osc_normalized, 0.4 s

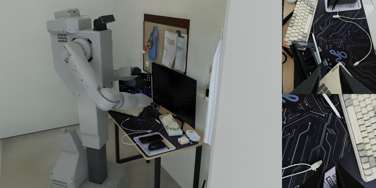R 450 85 83, 6 49 -87, 95 23 20, 19. L 295 283 194, 40 -47 -79, -76 -65 0, 35. Camera 968 -1589 936, -32 88 -34, 94 34 0

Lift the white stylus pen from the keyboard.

[-0.041, 0.260, 0.018, 0.007, -0.084, 0.429, 0.56, 0.000, 0.000, 0.000, 0.000, 0.000, 0.000, 0.20]
